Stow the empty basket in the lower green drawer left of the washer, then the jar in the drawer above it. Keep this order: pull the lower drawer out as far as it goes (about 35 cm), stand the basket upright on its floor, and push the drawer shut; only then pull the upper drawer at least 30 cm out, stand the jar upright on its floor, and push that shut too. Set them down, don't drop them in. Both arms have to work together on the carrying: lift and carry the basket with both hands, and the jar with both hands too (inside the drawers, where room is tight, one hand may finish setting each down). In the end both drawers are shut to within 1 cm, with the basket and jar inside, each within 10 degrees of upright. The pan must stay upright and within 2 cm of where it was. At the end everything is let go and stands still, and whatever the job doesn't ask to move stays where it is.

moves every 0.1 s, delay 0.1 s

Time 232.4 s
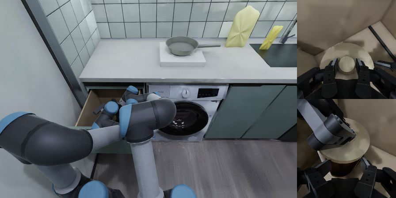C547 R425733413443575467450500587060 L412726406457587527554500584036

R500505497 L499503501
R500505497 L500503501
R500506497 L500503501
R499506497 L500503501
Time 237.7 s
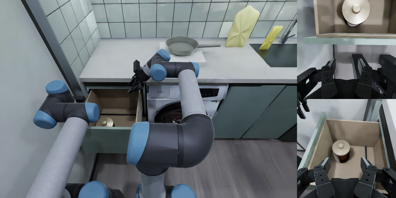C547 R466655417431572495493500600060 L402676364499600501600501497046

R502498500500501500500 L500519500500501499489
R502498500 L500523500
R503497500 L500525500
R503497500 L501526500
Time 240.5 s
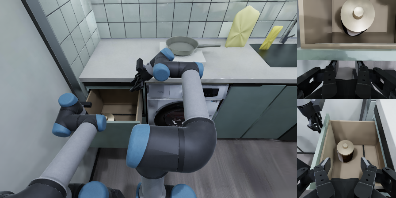C547 R470652417431572499499500600060 L402700380501599515600500497035

R504497500500502500500 L501501526507500500500
R503497500 L502501522505500500500
R503497500 L502501523505501500500
R503497500 L502501523505501500500
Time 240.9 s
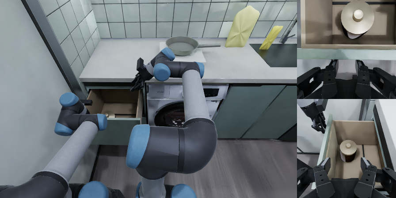C547 R471651417431572500500500600060 L402700386501598521600500497035

R503497500 L502501525506501500500
R504497500500502501500 L502501526506501500500
R504496500 L502501526507501500500
R504496500 L502501526507501500500
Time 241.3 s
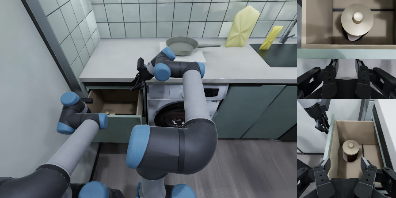C547 R471651417430572500500500600060 L402700391501597525600500497035

R504496500 L502501526507501500500
R503497500 L502501523506500500500
R503497500 L502501523506500500500
R503497500500502500500 L502501523505500500500
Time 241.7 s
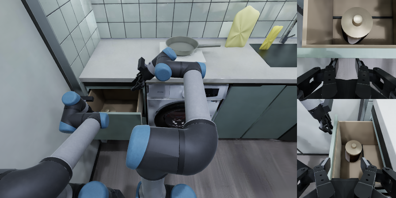C547 R472650417430571501501500600060 L403700397501595531600500497035

R503497500 L502501525506501500500
R503496500 L502501526506501500500
R503496500 L502501526506501500500
R503497500 L502501526506501500500
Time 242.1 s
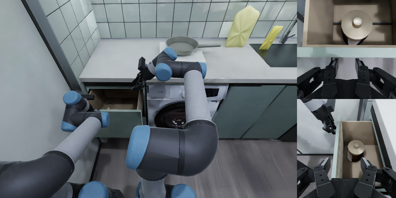C547 R473650417430571502502500600060 L403700403501594535600500497035

R504497500500502500500 L502501526507501500500
R503497500 L502501523506501500500
R503497500 L502501523506500500500
R503497500 L502500523506500500500
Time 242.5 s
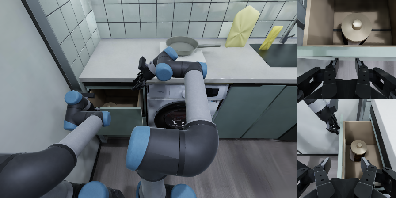C547 R473649417430571502503500600060 L403701408501592540600500497035

R503497500 L502500525506500500500
R504497500500502500500 L502500526506501500500
R504496500 L502500527506501500500
R504496500 L502500527507501500500
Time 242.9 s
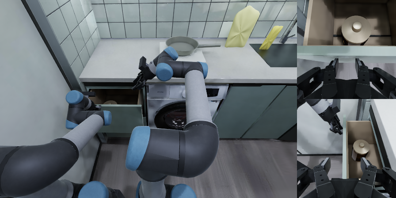C547 R474649417430572503504500600060 L403701414502590544600500497035

R504496500 L501500527507501500500
R503497500 L501500523506500500500
R503497500500501501500 L501500523506500500500
R503497500 L502500523506500500500
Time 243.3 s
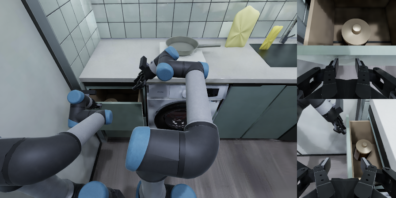C547 R475648417430572504505500600060 L403701420502587549600500497035

R503496500500502501500 L502500525506500500500
R503496500 L502500526506501500500
R504497500 L502500527507501500500
R504497500 L502500527507501500500
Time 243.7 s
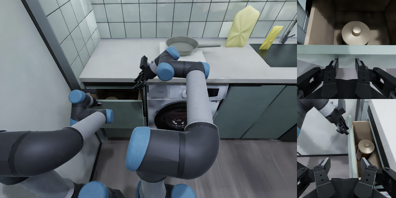C547 R475647417430571504506500600060 L404701425502585553600500497035

R504497500500502500500 L502500527507500500500
R503497500 L501500523506500500500
R503497500 L501500523506500500500
R503497500 L502500523506500500500
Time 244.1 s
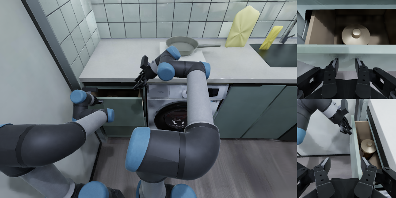C547 R476647417430571505507500600060 L404701431502582558600500497035

R503497500 L502500524506501500500
R503497500500502500500 L502500526506501500500
R504497500 L502500526507501500500
R504496500 L502500527507501500500
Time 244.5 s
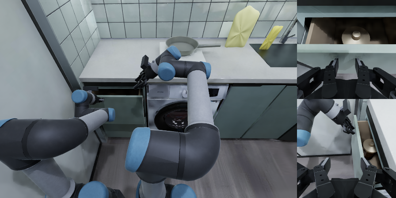C547 R477646417430571506508500600060 L404701436502579561600500497035

R504497500 L502500526507500500500
R503497500 L502500523506500500500
R503497500 L501500521505500500500
R503497500500502500500 L502501520505500500500
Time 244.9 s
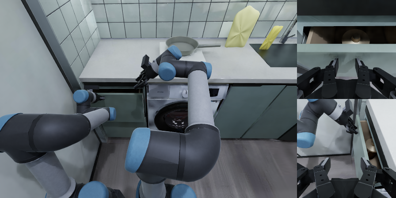C547 R477646417430571506509500600060 L404701442503575566600500497035

R503497500 L502501519505500500500
R503497500 L502501518504501500500
R502497500 L502500516504501500500
R502498500 L502500515503501500500
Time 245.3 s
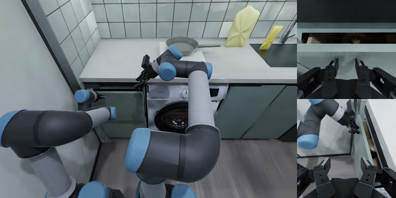C547 R478645417430571507510500600060 L404701446503573569600500497035

R502498500 L502500513503500500500
R502498500 L501501512
R502498500 L501501511503500500500
R501498500 L501501510
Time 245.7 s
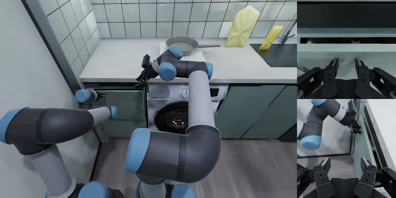C547 R478645417430571507510500599060 L404701449503571570600500497035

L502501509
L502501508502500500500
R500499501 L502501508
R501499501 L502501507
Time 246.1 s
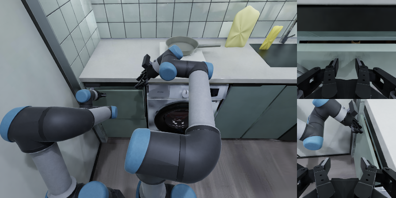C547 R479645417430571507511500599060 L404701451503570572600500497035

R501499501500501501500 L502500507502501500500
L502500506
L502500506
L502501506
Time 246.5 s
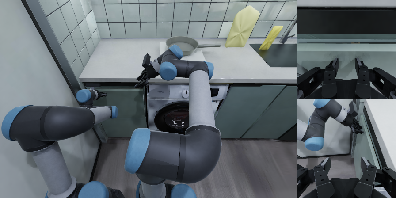C547 R479644417430571508511500599060 L405701453503569573600499496035

R500501499 L501501506
L501501505501500500500
R500501499 L501501505
L501501505
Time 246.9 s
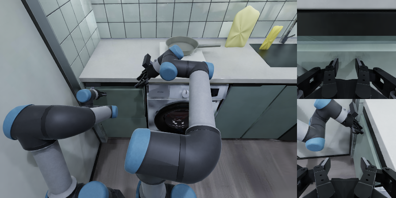C547 R479644417429570508512500599060 L405701454503568573600499496035

R501500500 L501501505502500500500
L501501505
L501501504
L501501503
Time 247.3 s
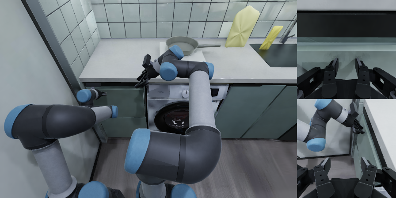C547 R479644417429570508512500599060 L405701455503567574600499496035

L501501502
L501501502
L501501502
hold
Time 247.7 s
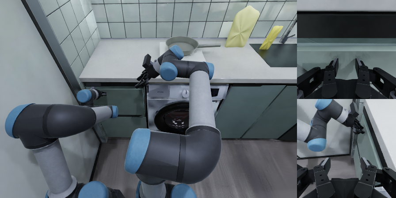C547 R479644417429570508512500599060 L405701455503567574600499496035

hold
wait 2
L502492490
L503484481
L504476472
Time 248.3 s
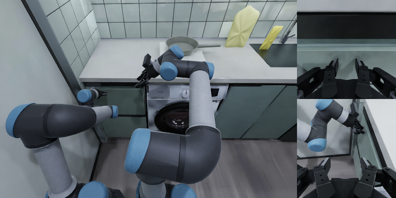C547 R479644417429570508512500599060 L405701455503567574600500496035

L504471466
L504469463
L504468462
L504467461
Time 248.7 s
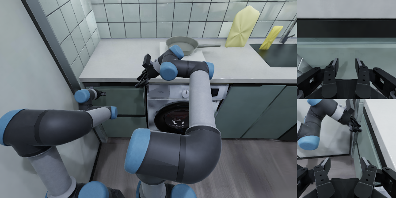C547 R479644417429570508512500599060 L406695448503567574600499496035

L504467460
L505467460
L505467460
L504475469
